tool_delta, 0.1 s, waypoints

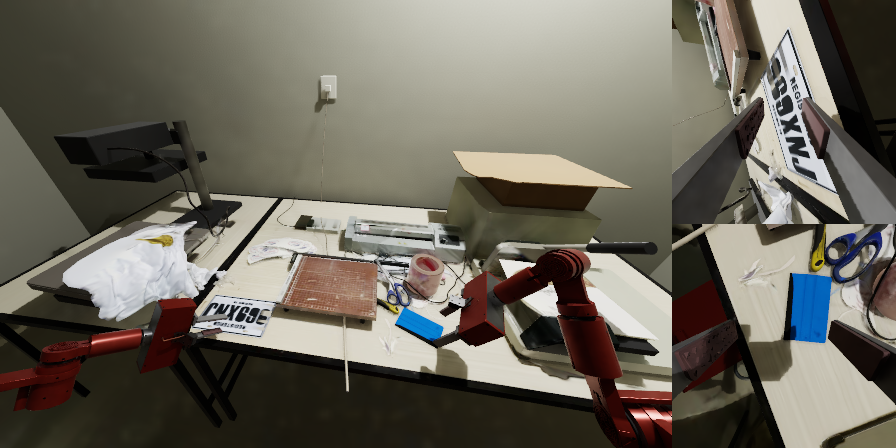R 283 559 373, -37 90 21, 50 0 87, 94. L -344 603 412, 57 58 58, -36 81 -46, 37. Base. Camera 659, 0 53 85, 100 0 0

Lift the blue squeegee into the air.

R500501500500500500500 L492488500499500494522 B500500500
